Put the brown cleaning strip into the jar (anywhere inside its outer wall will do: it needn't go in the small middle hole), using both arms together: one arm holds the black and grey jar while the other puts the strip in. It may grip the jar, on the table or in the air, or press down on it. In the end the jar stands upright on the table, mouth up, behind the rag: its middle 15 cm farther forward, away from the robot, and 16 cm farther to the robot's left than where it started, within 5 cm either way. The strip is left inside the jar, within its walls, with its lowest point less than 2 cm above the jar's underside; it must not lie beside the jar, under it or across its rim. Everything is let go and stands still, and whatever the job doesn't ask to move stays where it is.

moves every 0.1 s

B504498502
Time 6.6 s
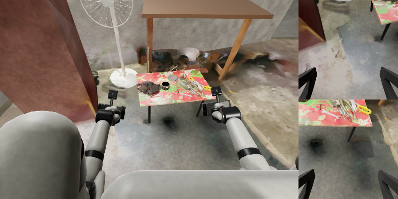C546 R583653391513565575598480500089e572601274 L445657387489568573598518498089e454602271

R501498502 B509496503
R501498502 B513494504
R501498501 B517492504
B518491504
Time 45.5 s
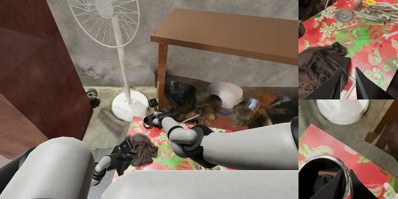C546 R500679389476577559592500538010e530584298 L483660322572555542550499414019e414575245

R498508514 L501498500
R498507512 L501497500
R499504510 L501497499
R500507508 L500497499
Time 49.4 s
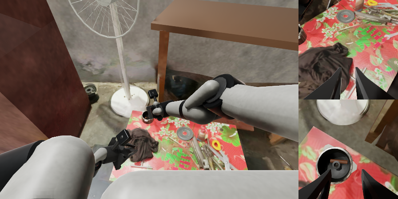C546 R500661388477578559593501536042e540558314 L482646323572555542551500414019e407562250

R509481496
R506488490 L501496500
R504491488 L502498501
R503495490 L500500500
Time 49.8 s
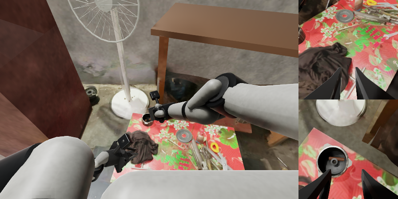C546 R503664386477577559593500536042e541558315 L483652323572555542551499414019e410568248

R502497494
R500499497 L500503500
R500501497 L500505499
R500501497 L500505499
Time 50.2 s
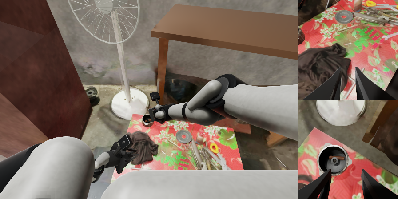C546 R503664386477577559593500536042e541558315 L483653322572555542551499414019e410569247

R500502497 L499503500
R501501498
hold
hold
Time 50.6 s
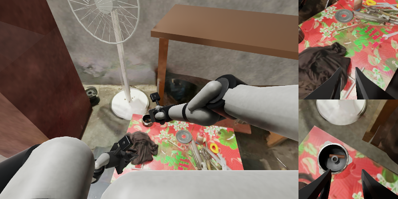C546 R503665385477578559593500536042e542558315 L483654322572555542551499414019e411570247

hold
hold
hold
hold
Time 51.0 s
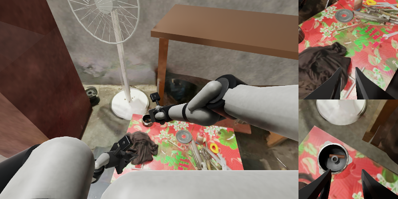C546 R503665385477578559593500536042e542558315 L483654322572555542551499414019e411570247

hold
hold
hold
hold
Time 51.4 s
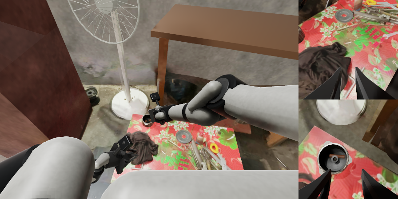C546 R503665385477578559593500536042e542558315 L483654322572555542551499414019e411570247

hold
hold
hold
hold
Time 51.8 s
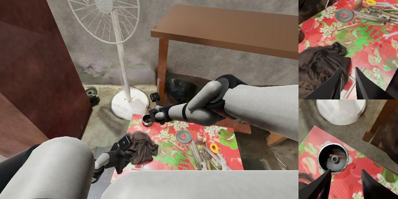C546 R503665385477578559593500536042e542558315 L483654322572555542551499414019e411570247

done
